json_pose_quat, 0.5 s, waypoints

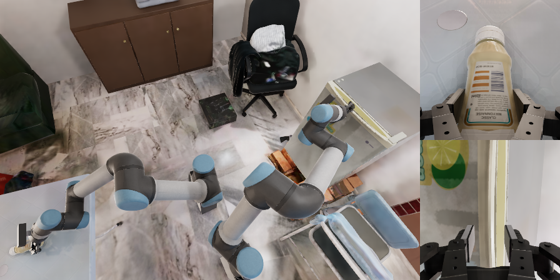R 735 131 299, 86 3 -50, 50 2 86, 32. L -895 244 26, -70 2 -71, 2 100 0, 49. Camera -158 -186 1177, 20 45 -87, 91 -41 0
{"right": {"position": [0.735, 0.131, 0.299], "rotation": [0.345, 0.603, 0.623, 0.359], "gripper": 0.032}, "left": {"position": [-0.895, 0.244, 0.026], "rotation": [0.378, -0.010, -0.926, -0.007], "gripper": 0.049}}

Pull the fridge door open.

{"right": {"position": [0.735, 0.131, 0.301], "rotation": [0.346, 0.602, 0.622, 0.361]}, "left": {"position": [-0.893, 0.244, 0.041], "gripper": 0.009}}
